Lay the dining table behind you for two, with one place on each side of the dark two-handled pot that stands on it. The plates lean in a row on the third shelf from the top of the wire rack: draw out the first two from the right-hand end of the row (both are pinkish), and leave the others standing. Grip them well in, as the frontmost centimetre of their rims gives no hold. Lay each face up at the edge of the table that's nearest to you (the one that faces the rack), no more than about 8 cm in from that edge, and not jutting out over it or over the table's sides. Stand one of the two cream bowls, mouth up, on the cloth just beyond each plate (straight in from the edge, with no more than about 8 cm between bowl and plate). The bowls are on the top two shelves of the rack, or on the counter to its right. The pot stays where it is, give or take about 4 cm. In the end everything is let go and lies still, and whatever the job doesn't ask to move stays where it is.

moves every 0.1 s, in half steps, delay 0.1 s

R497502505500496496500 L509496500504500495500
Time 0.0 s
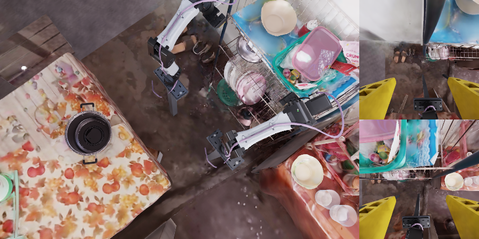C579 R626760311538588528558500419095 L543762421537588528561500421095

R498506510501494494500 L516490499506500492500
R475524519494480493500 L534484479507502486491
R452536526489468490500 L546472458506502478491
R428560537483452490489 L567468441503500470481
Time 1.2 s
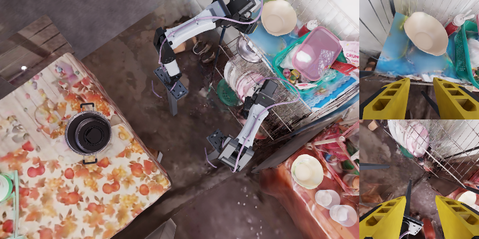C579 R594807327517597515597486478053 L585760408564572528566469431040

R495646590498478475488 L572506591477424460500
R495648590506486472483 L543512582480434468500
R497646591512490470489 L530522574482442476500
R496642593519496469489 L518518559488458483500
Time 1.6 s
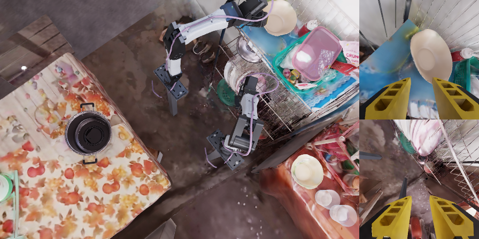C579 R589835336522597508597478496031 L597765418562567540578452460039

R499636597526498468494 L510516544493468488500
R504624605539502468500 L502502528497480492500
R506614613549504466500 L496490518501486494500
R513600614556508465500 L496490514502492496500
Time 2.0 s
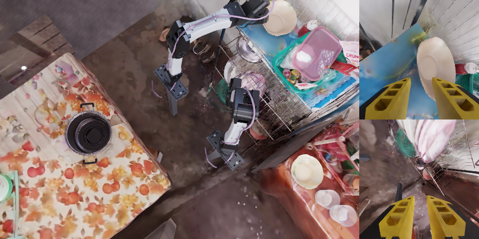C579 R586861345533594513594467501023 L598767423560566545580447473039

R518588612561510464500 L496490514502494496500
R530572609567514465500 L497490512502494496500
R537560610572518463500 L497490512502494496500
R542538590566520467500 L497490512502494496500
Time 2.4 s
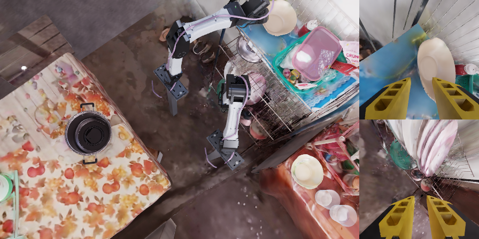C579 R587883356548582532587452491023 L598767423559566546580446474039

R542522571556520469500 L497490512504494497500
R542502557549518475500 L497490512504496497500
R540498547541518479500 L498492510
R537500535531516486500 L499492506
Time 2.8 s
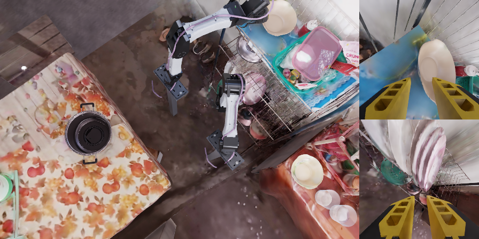C579 R591889364558569544581447476023 L598767424559566547580446475039

R535504525523516489500 L501494503
R533504515515514492500 L501496498
R528502506507512494500 L501496498
R519500498504510495500 L501496498
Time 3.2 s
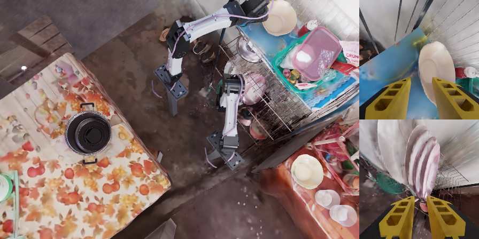C579 R595890369562562548578447468023 L598767425559565548580446475039

R513500495502508496500
R511500494502508496500
R510502493502506496500
R510502493502506496500
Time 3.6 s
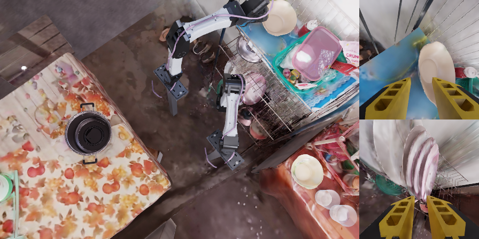C579 R596889369563561548577447466023 L598767425559565548580446475039

R510502493502506496500
R507502494
R504500497
hold
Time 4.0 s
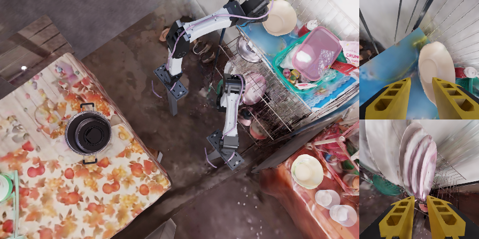C579 R597890368565560546576445464023 L598767425559565548580446475039

hold
hold
hold
hold
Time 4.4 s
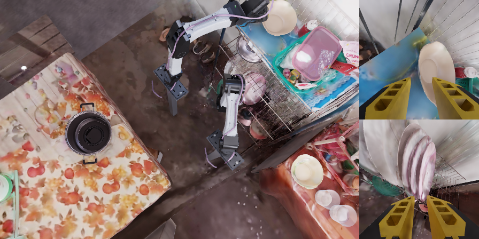C579 R597890368566560546575446463023 L598766425559565548580446475039

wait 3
R503504504 L504500502
R506506505 L505504504
R512512512502502501500 L513510510
R517514515504504500500 L518516517
R521518516504504500500 L523522522
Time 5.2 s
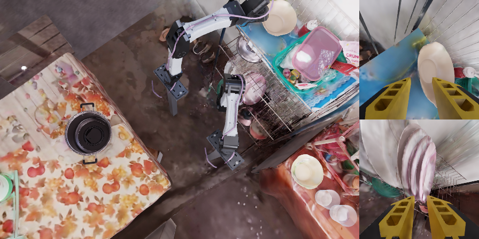C579 R598891370566559546575446461023 L598765425560564548580445474039

R522518515504504500500 L526536525
R521516512502504501500 L524546524
R519512511502504501500 L522550519
R520510509502504501500 L521550516
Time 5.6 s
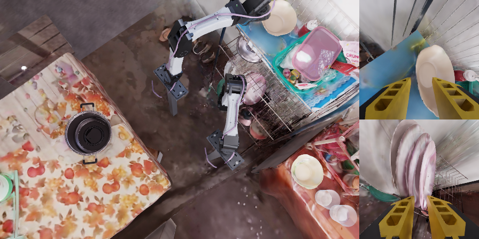C579 R601893372568557546574447458023 L600767428560563549579445474039

R521510503502504501500 L520556514496500505500
R524508496500506500500 L519564516493500506500
R525504494500506500500 L517568515492500507500
R528498498502506501500 L516568514493500506500
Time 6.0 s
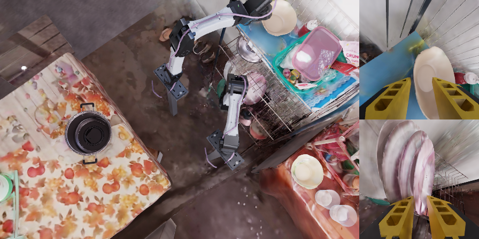C579 R604894373569556545572447455023 L603768429561562550579444474039

R532496497502508501500 L514564513495500506500
R535496496502508501500 L515562511495500506500
R533494496502508501500 L514560513495500506500
R526494497502506501500 L512558512495500506500
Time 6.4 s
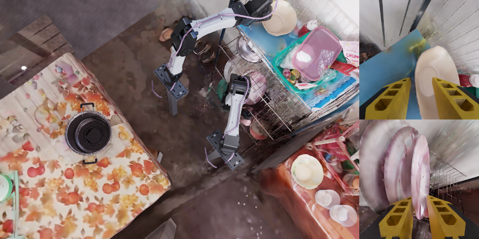C579 R609894372572556542570448451023 L605772430561562550579444474039

R521492499 L508556511495500506500
R513494501 L504546506495500506500
R509494504 L498538504494502508500
R506492505500500500477 L498536504494502508461
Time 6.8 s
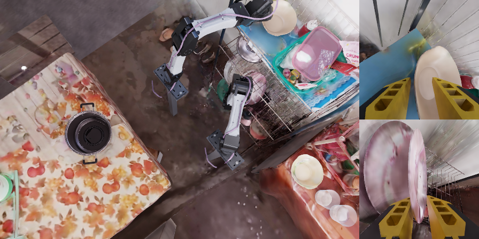C579 R612894371573556540568448449023 L605773431561562550578444474039

R504492506500500500477 L498538504494500508461
R505492504500500500491 L498538504492500507483
R505494504500500500490 L498536504495500506500
R504494506500500500490 L498536504495500506500
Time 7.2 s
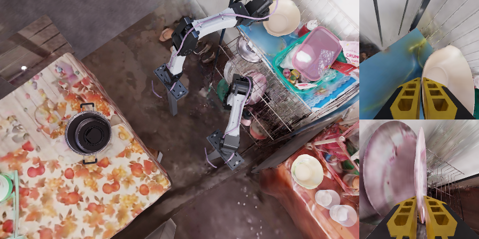C579 R612894371573556540568448449010 L605773431561562550579444474004

R504494506 L498534504493500506500
R504494506 L501534503493500506497
R502494505 L502528501496500505497
R502494505 L501520498
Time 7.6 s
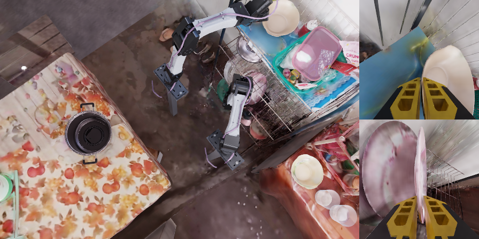C579 R612894371573556540568448449010 L605775432560563549579445475004

R503494504 L499520497
R503496504 L497518496
R500496504 L497518496497500505497
R498496504 L495518496497500507497
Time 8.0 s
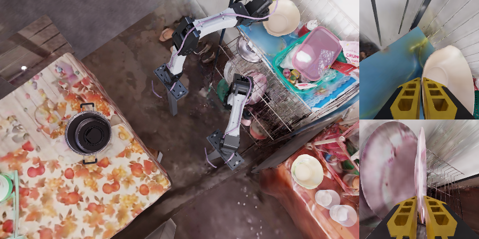C579 R612894371573556540568448449010 L606775432561562549578443475004

R498496504 L495518497497500507497
L495516497497500507497
L495516496497500507497
L495516497497500505497
L495516497497500505497
L495516497497500505497
L495516497497500505497
L495516497497500505497
L496514498
L496512498
L496512498
L496512498
L498512499
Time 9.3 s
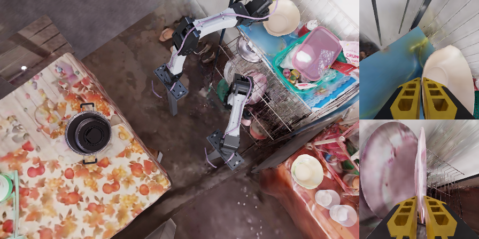C579 R612894371572556540568448449010 L606775432561563549578443475004

L498512499
L496512498
L496512498
L496510498
L496512498
L496512498
R506486501503502499491 L490494493502502505497
R510474502504502500491 L483476490505504504497
R511468490501504498491 L475458484510508507497
R516470476496506498491 L467440480515514509497
R514482465485504495491 L451416468524520511497
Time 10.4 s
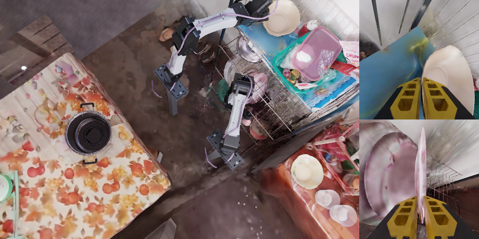C579 R613890371573556540568448448010 L605775432561563549579444474004

R512494459475500493491 L441396461530524512497
R506498463467496487491 L424370445533528509497
R503498466462492482491 L415350436538532504497
R498496466459492479491 L412338434540532495497
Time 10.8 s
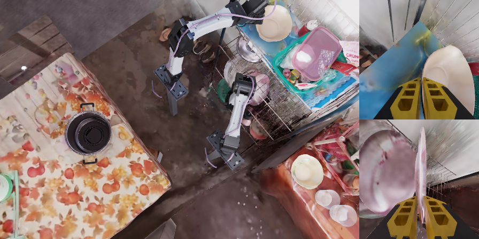C579 R614887368575556536566442452010 L596773425555570545583459462004

R496494465457492478491 L414330438541532484497
R487490463455490479491 L406338442534526479497
R482486458451488477491 L394358444526522481497
R468474445443484475491 L373394441516518490497
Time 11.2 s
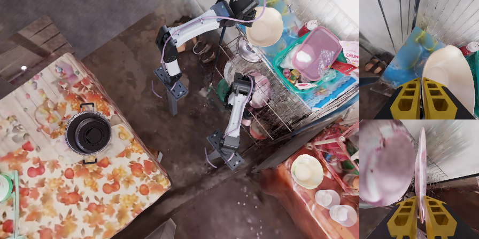C579 R614885364578554530562430466010 L583758417559567546578467447004

R456464433438482473491 L358420444509512495497
R431446421433474473491 L341434457503500495497
R412432415430468474491 L332434472503488488497
R390424413435456478491 L333432484504474482497
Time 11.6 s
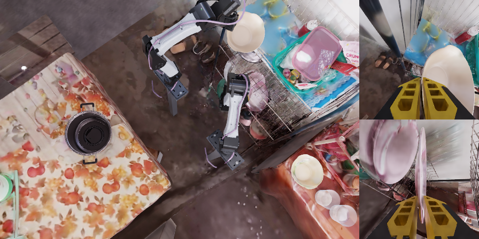C579 R602876355580553527556417497010 L557755410553574542580474446004

R381422415437448484491 L340436487506466478497
R370436419442436493491 L344446493506452478497
R365450421443430500491 L343456499505440480497
R360470432449424509491 L343464501507424481497
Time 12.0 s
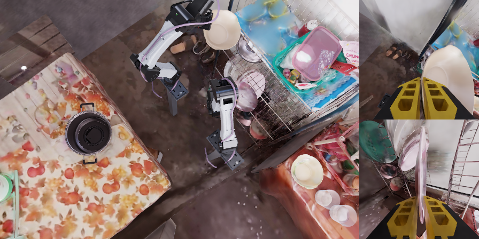C579 R582862348572556541548417528010 L532754410541577550590475465004

R354488438453420515491 L343466499508412482497
R351498432451416519491 L350470494513406482497
R347502421449410520491 L354470496516400485497
R345498412452408522491 L363472491519398489497
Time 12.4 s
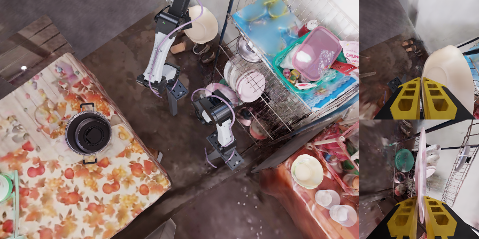C579 R555855343543568560537426557010 L505756409513581557596475515004

R348496404455406521491 L371474492520398494497
R352490402464406521491 L373472489523398498497
R354484403472408522491 L369470487525396503497
R353466409485410528491 L369464487528398506497
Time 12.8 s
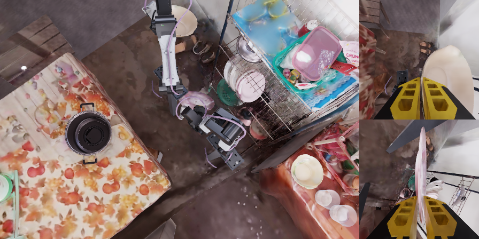C579 R524847331494578563512438578010 L481761405479586546567478571004

R349450416495414535491 L370462490528402511497
R357436418503416537491 L356464486530400516497
R359426418509416537491 L340462482532398522497
R369418412518416537491 L335466460527394523497
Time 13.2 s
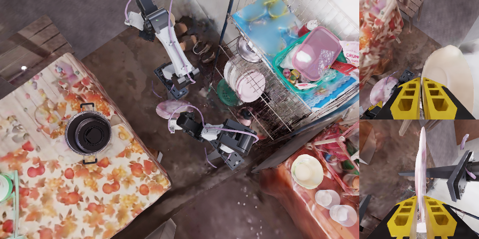C579 R504838321458572555494437577010 L464765399463589526526482595004

R373412407522416537491 L336466445521396525497
R385412397528416535491 L322464436522402533497
R391412394532416535491 L306456433524406542497
R406428394530422530491 L297458429522414548497
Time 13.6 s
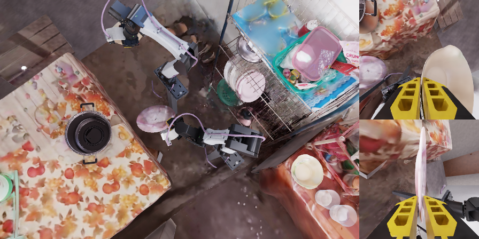C579 R485823306424554537476424561010 L437772386462592497465489593004

R420442398528428524491 L299454421517422552497
R442464422521444516491 L302456414514430555497
R457478442515458511491 L303454407510436558497
R473490463509472504491 L315454409506446558497
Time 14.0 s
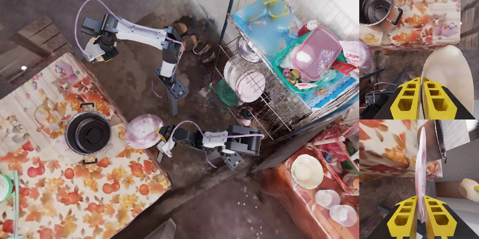C579 R477817295413544521469416546010 L416780374465592483436489576004

R481498474504480500491 L324452413504452557497
R485500480501486498491 L342446423501462558497
R485500484500488500491 L355440428500466557497
R485500484498488499491 L398430445499476550497
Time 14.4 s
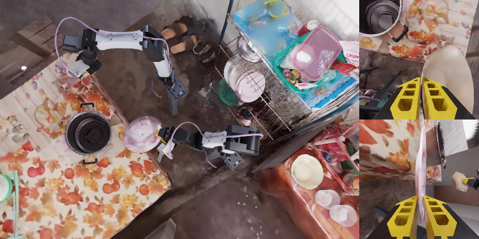C579 R477817293411543518467415541010 L397790361467591475421488560004

R485500484498488499491 L430422461497482545497
R485500484498490499491 L451412477496488542497
R486500487498490499491 L455408483496490542497
R488500488498492499491 L454408485497492543497
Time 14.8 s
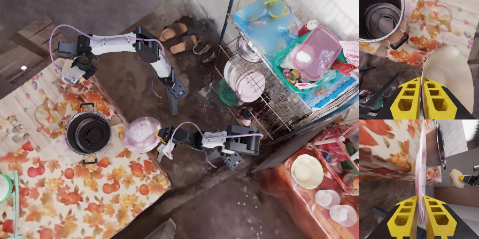C579 R476817293411543516467415541010 L392792357468591473417487555004

R492504489498494499491 L453408487497492543497
R496504494 L453408487497492543497
R499504497 L455408488497492543497
L458414487497492539497
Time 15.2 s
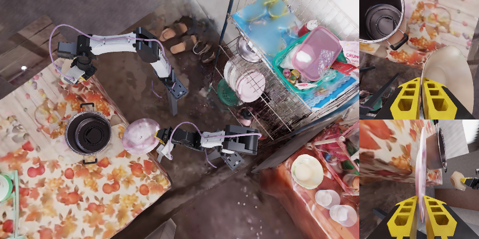C579 R475817291411543513465416540010 L391791356466590472417485554004

L468430492498494532497
L478450494498498523497
L487476499499500513497
L491494500
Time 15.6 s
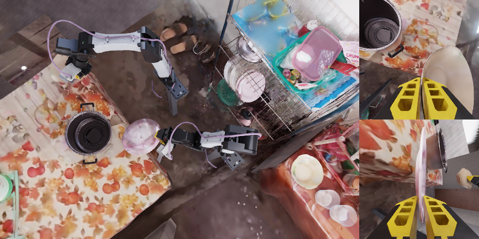C579 R475817291411544512464416540010 L387781355454584470419473552004

L496506500
L497506501
L499508502
L499508502
L499508502
L499506502
L499508502
L499506502
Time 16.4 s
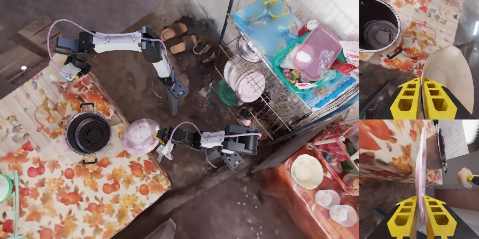C579 R475817291411543512465416540010 L387780355452583470419472552004

L499506502
L499506502
L499506502
hold
